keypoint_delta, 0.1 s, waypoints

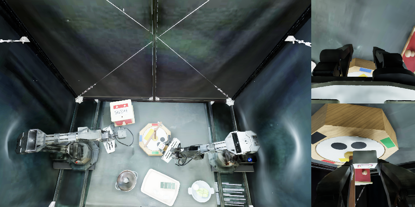R 51 1150 255, -49 81 32, -55 0 -83, 37. L -249 1089 264, 18 98 5, -29 0 96, 35. Camera 1247, 1 90 44, 100 -1 0

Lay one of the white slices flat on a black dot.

R496512505495499492507500511 L500508499494501496491502505
